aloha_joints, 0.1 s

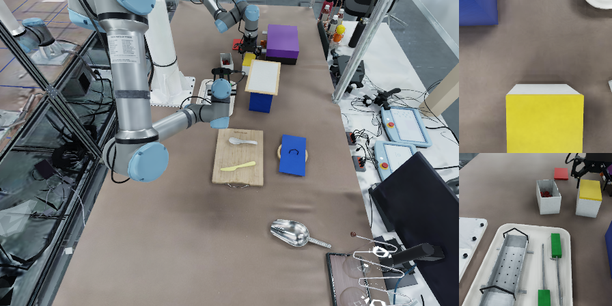R joints 34 -84 104 -20 127 -4, 323 -197 176, -7 70 -71, 100 9 -1, 45. L joints -37 -117 -98 -91 -112 37, 460 255 76, 2 8 -100, -99 14 0, 84. Camera 419 -1121 994, -3 57 -82, 100 7 1
[-0.646, -2.037, -1.714, -1.590, -1.953, 0.647, 0.96, 0.597, -1.466, 1.810, -0.347, 2.216, -0.072, 0.51]

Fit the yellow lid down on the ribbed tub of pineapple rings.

[-0.660, -2.036, -1.750, -1.552, -1.961, 0.658, 0.96, 0.597, -1.466, 1.810, -0.347, 2.216, -0.072, 0.51]
